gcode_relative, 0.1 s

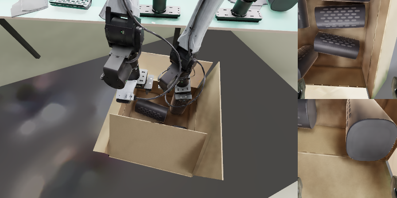R -317 26 -186, 0 -27 -96, 100 4 -2, 98. L -395 243 -71, -6 -2 -100, 5 100 -2, 98. Camera -664 152 378, 46 6 -88, 10 -99 -1

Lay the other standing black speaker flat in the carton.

T1 G91 G1 X3.3 Y-0.8 Z-4.0
T2 G91 G1 X0.2 Y0.1 Z1.0 A0.1 B-0.1 C-0.5 S98.2
